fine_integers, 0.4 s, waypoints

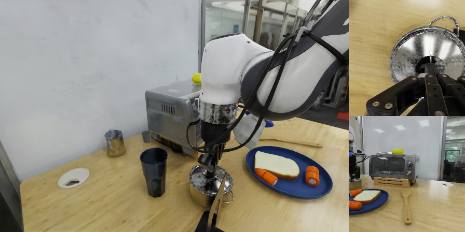R 494 211 77, 0 1 -100, -18 98 1, 2. Camera 299 535 415, 66 -63 -41, -69 -72 -2
49417,21126,7742,-2804,31289,148,240

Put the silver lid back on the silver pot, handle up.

49284,21011,9075,-2805,31281,67,5569
